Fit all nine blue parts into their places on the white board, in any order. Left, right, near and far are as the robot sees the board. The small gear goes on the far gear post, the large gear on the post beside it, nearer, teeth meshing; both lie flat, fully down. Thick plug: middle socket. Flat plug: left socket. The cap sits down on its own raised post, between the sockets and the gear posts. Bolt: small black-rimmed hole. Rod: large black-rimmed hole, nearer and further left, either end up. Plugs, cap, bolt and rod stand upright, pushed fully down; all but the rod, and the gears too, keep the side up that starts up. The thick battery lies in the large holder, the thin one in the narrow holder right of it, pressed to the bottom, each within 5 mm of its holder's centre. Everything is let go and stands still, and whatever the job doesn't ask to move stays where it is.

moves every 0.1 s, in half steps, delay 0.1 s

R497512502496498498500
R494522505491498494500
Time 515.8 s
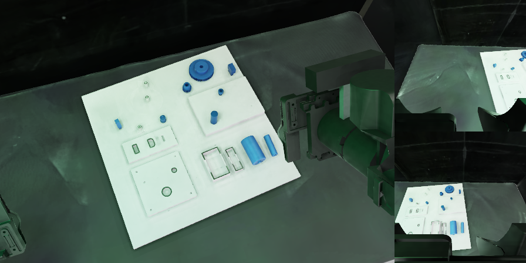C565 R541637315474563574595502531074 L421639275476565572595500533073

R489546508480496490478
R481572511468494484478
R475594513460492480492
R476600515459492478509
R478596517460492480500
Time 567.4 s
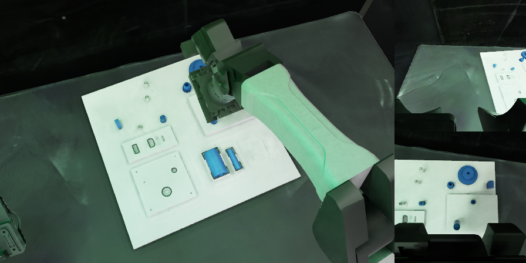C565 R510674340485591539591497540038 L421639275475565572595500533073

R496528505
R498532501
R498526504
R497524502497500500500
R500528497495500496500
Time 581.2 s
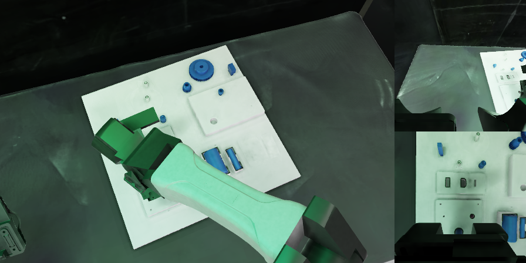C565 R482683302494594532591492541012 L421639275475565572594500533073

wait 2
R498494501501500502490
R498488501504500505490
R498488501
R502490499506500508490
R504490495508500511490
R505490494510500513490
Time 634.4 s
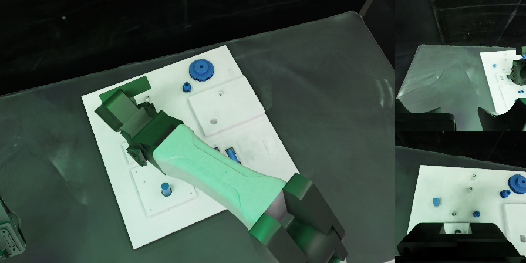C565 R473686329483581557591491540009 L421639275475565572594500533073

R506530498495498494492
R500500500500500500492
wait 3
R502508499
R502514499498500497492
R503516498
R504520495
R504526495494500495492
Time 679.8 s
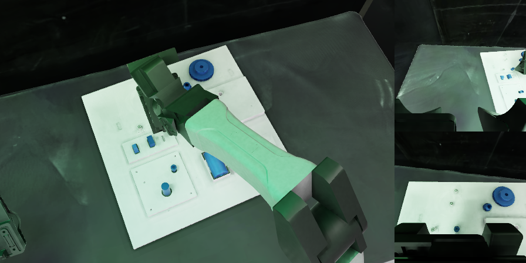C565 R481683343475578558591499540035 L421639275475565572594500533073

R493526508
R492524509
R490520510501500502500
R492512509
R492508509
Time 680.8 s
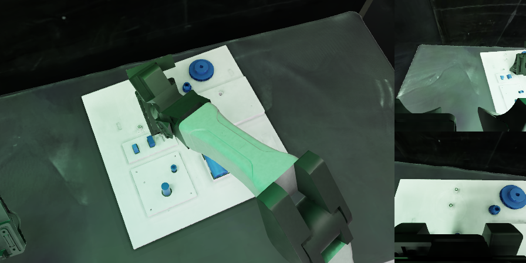C565 R479690345476578558591498540035 L421639275475565572594500533073

R495500504
R495500504
R495500504
R495500504
R497500502
R497502502
R497502502
R497502502
hold
R497502502
R497502502
R497502502
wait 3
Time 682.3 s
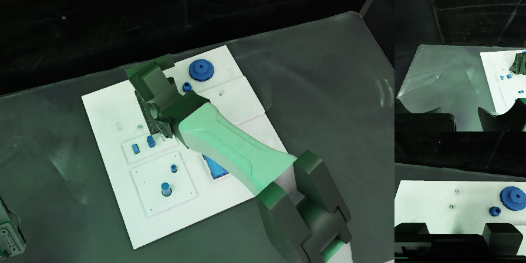C565 R479690346475577558591499540035 L421639275475565572594500533073

R502502499
R503504498
R503506498499500498465
R505506494496500498465
R505508494496500498480
R505506494496500498490
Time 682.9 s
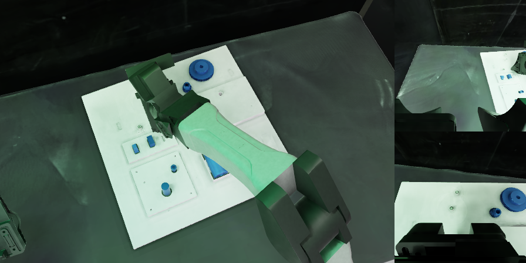C565 R478690346475577559591499540010 L421639275475565572594500533073

R505506494496500498490
R505506494496500498490
R504506495
R505506494
R504506495
R503506498
R502506496
R502506496
R503506498
R503506498
R502506496
R503506498
R503506498
R502506496
R502506496
R502506496
R503506498
R503506498
R503506498
R503506498
R503506498
R503506498
R502506496
R502506496
R503506498
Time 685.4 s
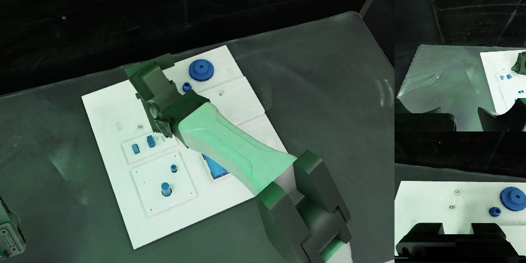C565 R479690346475577559591499540010 L421639275475565572594500533073

R502506496
R502506496
R502490499501500502490
R500472500504500505490
R498446501508500507491
R497420502509500508490
R482398493512498513490
R465378486518496517491
R441382477522494523490
R428396466523492525490
R435418463518492521491
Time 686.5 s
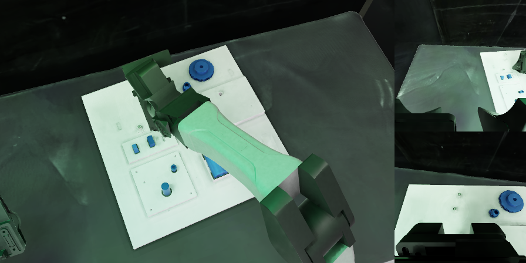C565 R473682345470572562590501543010 L421639275475565572594500533073

R459456458508496514491
R476480468504500509490
R489478478503502508491
R493478488505502506491
R492482489505502506491
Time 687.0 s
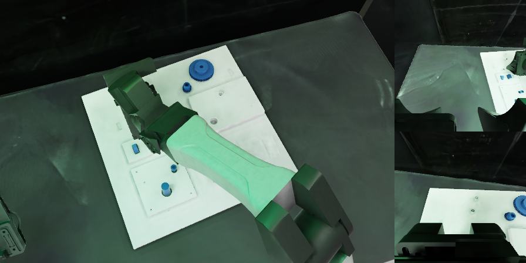C565 R467682340466570563589503545010 L421639275475565572594500533073

R492488486
R494494485
R494492485501502502491
R495496484
R494500485
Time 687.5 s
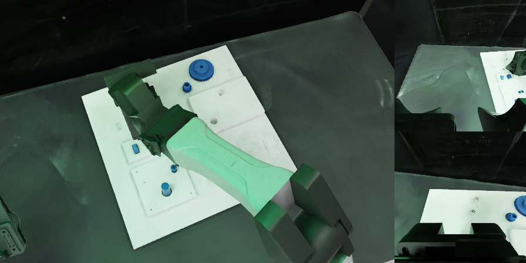C565 R467683341465569563589503545010 L421639275475565572594500533073

R494506485
R496506485
R498508484
R498504484
R496502485
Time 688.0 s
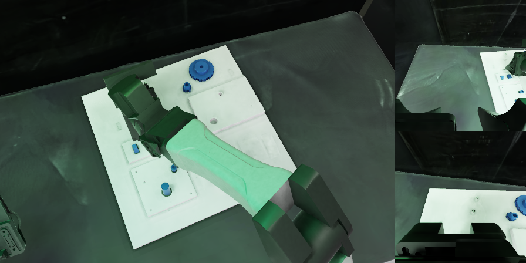C565 R467684340466569564589503545010 L421639275475565572594500533073

R496500485
R496500485
R496500485
R496500485
R496500485
R496496488
R495490494
R497484500
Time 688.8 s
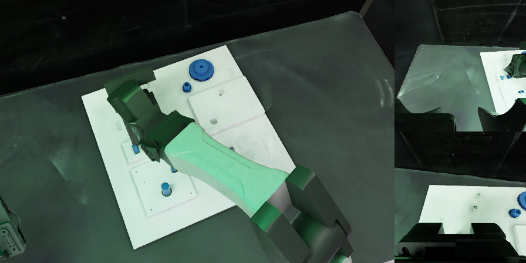C565 R467686338466570563589503545010 L421639275475565572594500533073

R498484501
R500484500
R498484501
R498484501
R498484501
R498484501
R498484501
R498484501
R498484501
R498484501
R500486500
R500486500
R500486500
R500486500
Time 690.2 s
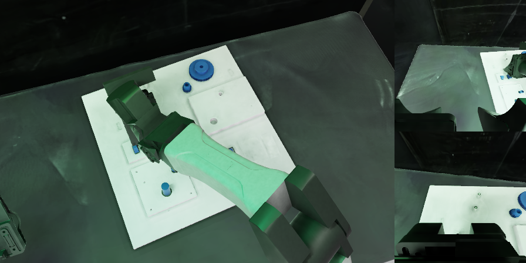C565 R467686339466570563590503544010 L421639275475565572594500533073

R500484500
R500486500
R500484500
R500484500
R500484500
R500486500
R500484500
R500486500
R500486500
R500486500
R498488501
R495490504
R497496502
R497502502500500503490
R498508501498500501491
R500516497
R502516499
R502520499496498498490
R502524496495498496491
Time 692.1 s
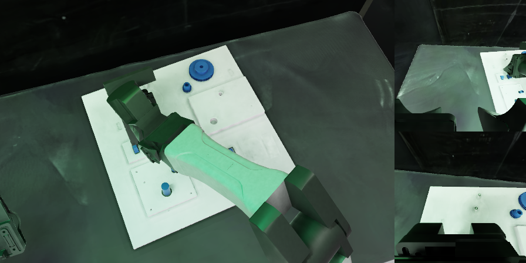C565 R466686339465569564590504544010 L421639275475565572594500533073

R502524496495498496491
R502530496494498495491
R504536495494498495490
R502536496494498495491
R504542495492498493491
R504548495492498493491
R504548495492498493491
R505552494491498492491
R505560494491498492491
R505558494491498492491
R507566492490498490490
R507570492489498488491
R507570492489498488490
R500500500500500500491
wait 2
R502504499
R502510499
R502516499498500497490
R502518496
R502524496
R504530495495500496491
R504532495494500495491
R504538495494500495491
R504542495492500493491
R505544494492498493491
R504546495492498493491
R502550496492498493490
R500550497494500495491
R499550498495500496491
R497550500495500496490
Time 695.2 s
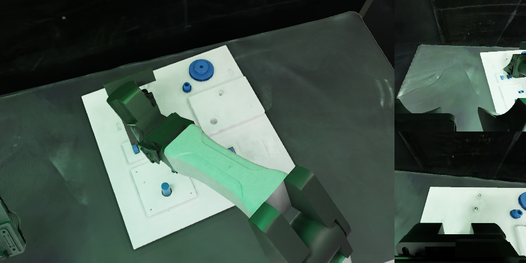C565 R466686339465568565590505544010 L421639275475565572594500533073

R499550498494498495491
R500552497494498495491
R502552496494498495490
R502552493491498492490
R506552491490498490490
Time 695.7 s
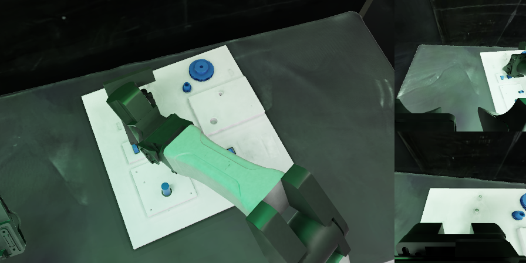C565 R465687340465567565590505544010 L421639275475565572594500533073

R507550492486498488490
R507548492484498485491
R505546494481498481490
R505546494481498481491
R500500500500500500491
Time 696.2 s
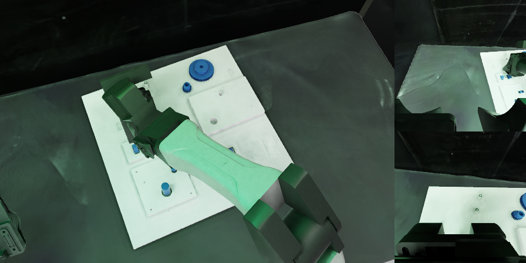C565 R465687340469572562590502543010 L421639275475565572594500533073

R500500500500500500491
R503504498
hold
hold
R502502499498500497516
R502502499498500497516
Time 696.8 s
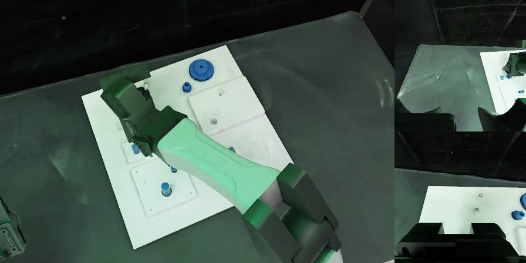C565 R465687340469572562590502543011 L421639275475565572594500533073

R500502500499500498515
R494498505
R494496505
R494498505
R494498505
R493480508504500505500
R492462509506500508500
R490436510509500508500
R490410510511500512500
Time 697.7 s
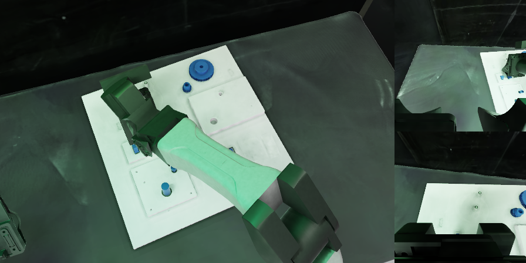C565 R466688339470573561590501543025 L421639275475565572594500533073

R498384521514500515529
R506362535518500517529
R525376554516500515515
R546406568514500512500
R564440577510500507500
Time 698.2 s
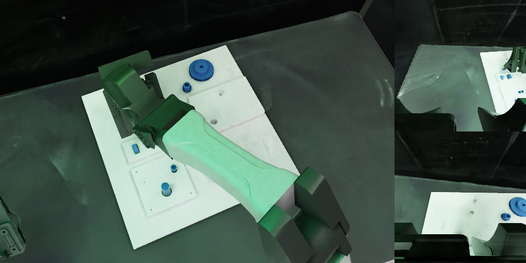C565 R469674343468570564591503542054 L421639275475565572594500533073

R549462556507498502500
R543464551507496502500
R542464553507494502500
R548464559507494502500
R541466552507494502500
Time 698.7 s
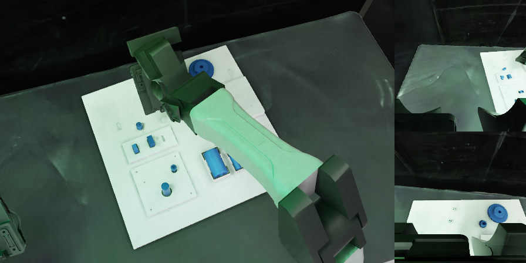C565 R480673352470569565592502540054 L421639275475565572594500533073

R549476556506496501500
R550482557504494499500
R552486563504494499500
R541494555504496499500
R545516554
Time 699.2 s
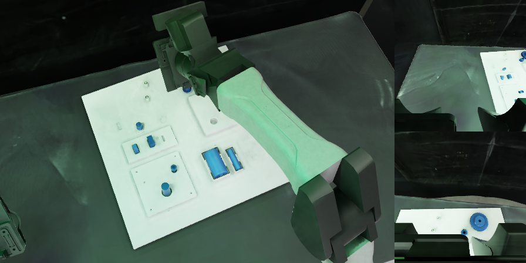C565 R491667363471567569592501538054 L421639275475565572594500533073

R545530551498494494500
R540534547495494494500
R541538545496494495500
R533538541498496497500
R519534529498494497500
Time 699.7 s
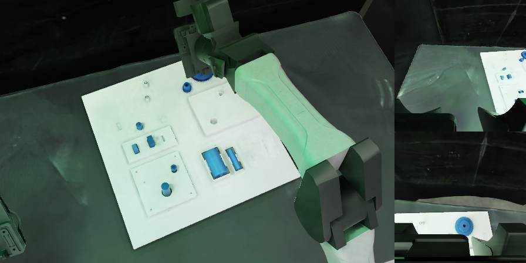C565 R501669371473568568593500537054 L421639275475565572594500533073

R508538521498494497500
R503540518496494498500
R505540516496496498500
R505540516
R508536517
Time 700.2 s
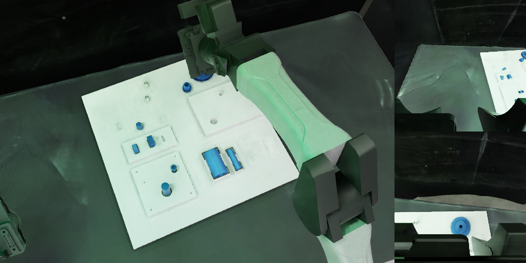C565 R502673372473570567592499538054 L421639275475565572594500533073

R506534515
R508540514496496498500
R509548508493496498500
R509548508493496498500
R509542508495496496500
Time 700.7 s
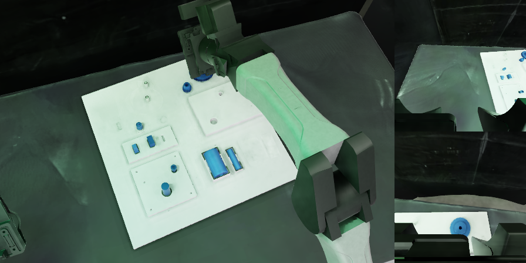C565 R502675373473569567592499538054 L421639275475565572594500533073

R509534508
R508534507
R508532507
R508532507
R508534507
R508534507
R508534507
R508534507
R508534507
R508534507
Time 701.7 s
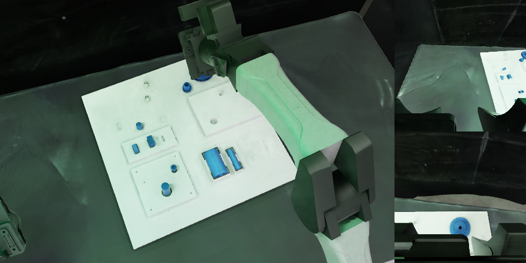C565 R502675373473570566592499539054 L421639275475565572594500533073

R506530508
R504520505
R501502504
R498490504
R498488504
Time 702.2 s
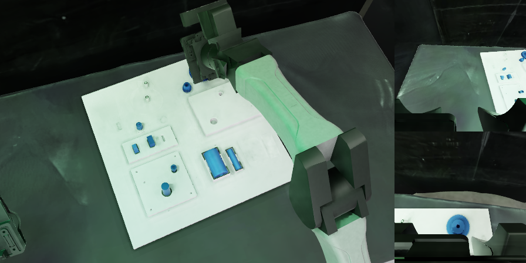C565 R503681374473572564592498540054 L421639275475565572594500533073

R498488504
R498488504
R498488504
R498488504
R498488504
R498488504
R498488504
R498488504
R498488504
R494498512505500504500
R491508519506500505500
R494512515
R497528510
R496532511500502500500
R492526513
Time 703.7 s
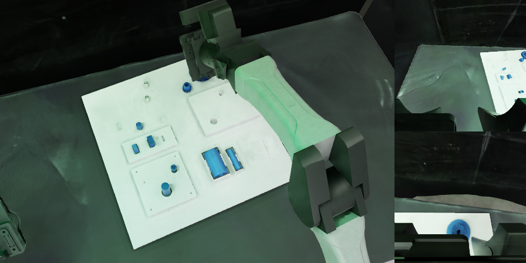C565 R502683377472569566592499540054 L421639275475565572594500533073

R494518512
R496512508
R494512512504500502500
R494510515
R496512511
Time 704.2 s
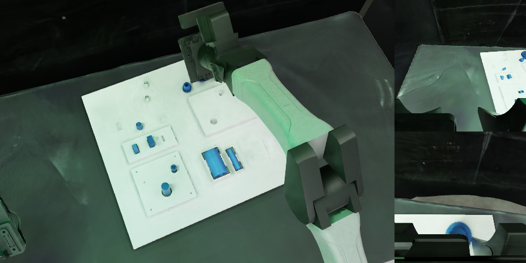C565 R501685379471568567592499540054 L421639275475565572594500533073

R498516504
R498510504
R498502504
R496496505
R496496505
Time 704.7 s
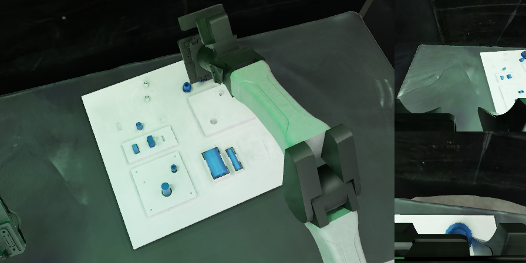C565 R501687379471568567592499540054 L421639275475565572594500533073

R496496505
R498498504
R498498504
hold
hold
hold
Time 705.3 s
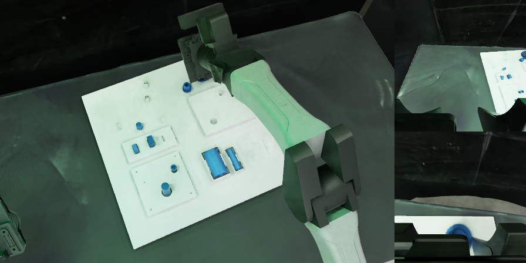C565 R501686379471568568592499540054 L421639275475565572594500533073

hold
hold
hold
R500502500
R502502499
R502502499499500498460
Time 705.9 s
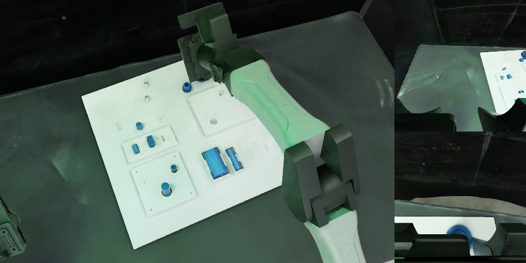C565 R501687380471568568592499540054 L421639275475565572594500533073

R502502499499500498460
R500502500500500500462
R502502499500500500472
R502502499500500500472
R502502499500500500472
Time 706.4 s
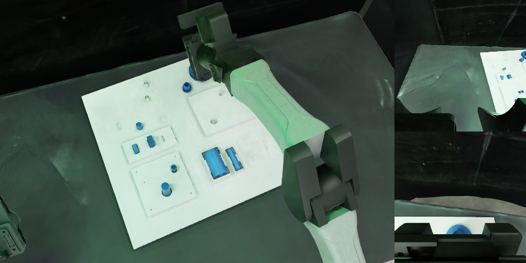C565 R501687380471568568592499540029 L421639275475565572594500533073

R500484500503500500490
R498464501507500502490
R498436504511500504490
R498408504515500506490
R482384493516498508490
R470360483520496510490
R447362469521492512490
R427372455521488512490
R414404437516484508490
R433440440509488506490
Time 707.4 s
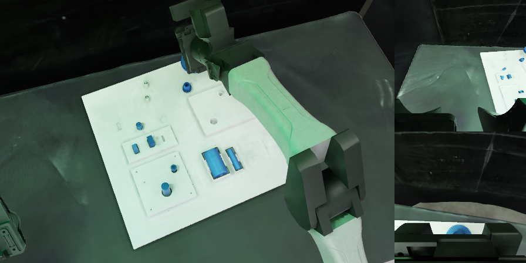C565 R494675377466562571590499544029 L421639275475565572594500533073

R443462440505490504490
R446464441504490505490
R442452438506490505490
R453438453509494508490
R446434448512492509490
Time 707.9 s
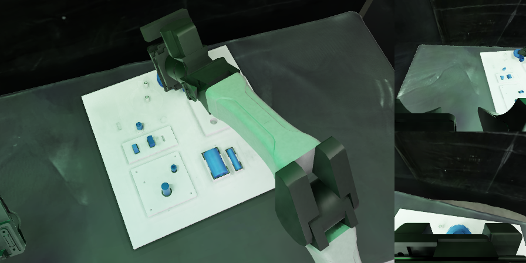C565 R479677366458562566584500554029 L421639275475565572594500533073

R447438449512492509490
R462446456508494507490
R471460461506496505490
R479470468505498504490
R489468476
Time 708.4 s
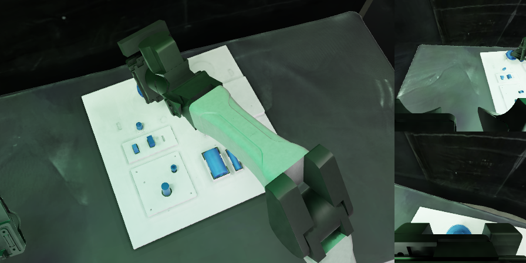C565 R471676361453560565581500558029 L421639275475565572594500533073

R493470480
R495476484502502503490
R499482481
R497484482
R497484482
